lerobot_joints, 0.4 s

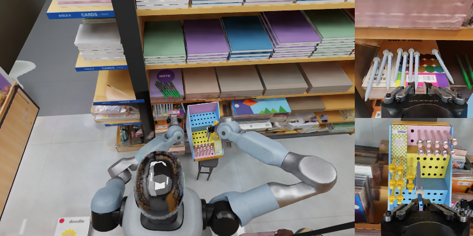R joints -98 -28 68 122 -43 29 -38, 502 -226 233, 55 13 -82, -22 98 0, 9. L joints 16 -83 25 -82 -69 25 -69, 682 4 86, 82 9 -56, 11 -99 0, 19. Camera -141 -49 1286, 55 2 -83, 4 -100 0
{"right_j1.pos": -98.1, "right_j2.pos": -28.1, "right_j3.pos": 67.7, "right_j4.pos": 122.1, "right_j5.pos": -42.8, "right_j6.pos": 28.7, "right_j7.pos": -37.5, "right_grip.pos": 8, "left_j1.pos": 16.2, "left_j2.pos": -82.7, "left_j3.pos": 24.5, "left_j4.pos": -81.5, "left_j5.pos": -68.7, "left_j6.pos": 25.3, "left_j7.pos": -69.5, "left_grip.pos": 18}

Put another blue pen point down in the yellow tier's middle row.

{"right_j1.pos": -98.1, "right_j2.pos": -27.5, "right_j3.pos": 67.2, "right_j4.pos": 122.6, "right_j5.pos": -44.0, "right_j6.pos": 28.6, "right_j7.pos": -37.0, "right_grip.pos": 0, "left_j1.pos": 14.1, "left_j2.pos": -81.5, "left_j3.pos": 26.4, "left_j4.pos": -78.8, "left_j5.pos": -70.3, "left_j6.pos": 23.6, "left_j7.pos": -66.5, "left_grip.pos": 19}
